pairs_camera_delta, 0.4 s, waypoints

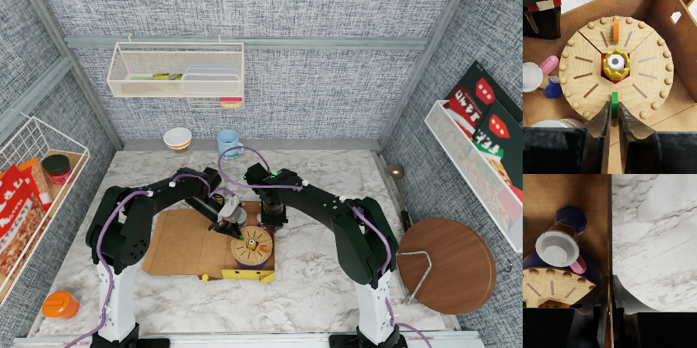R 41 173 823, 6 44 90, 100 -1 -6, 4. L -73 191 798, 77 62 14, -45 68 -58, 7. Camera 806, 1 -65 -76

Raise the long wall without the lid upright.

R: position x=+2 y=+0 z=-1 rotation rx=+0.2 ry=-0.4 rz=+0.3 grip=-4 | L: position x=-5 y=+0 z=-1 rotation rx=-0.3 ry=-0.2 rz=+0.1 grip=-7
